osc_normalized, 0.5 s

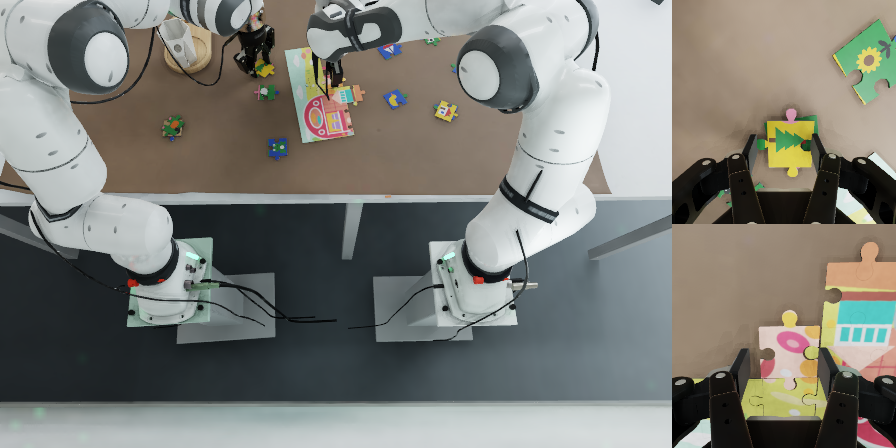R 510 -31 17, 1 0 -100, -98 -19 -1, 55. L 545 177 10, 0 0 -100, 81 -59 1, 57. Camera -250 -27 913, 33 -1 -94, 0 -100 1

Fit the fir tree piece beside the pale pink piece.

[0.000, 0.008, -0.034, -0.002, 0.010, -0.001, 0.51, -0.005, 0.004, 0.049, 0.009, 0.010, 0.000, -0.10]
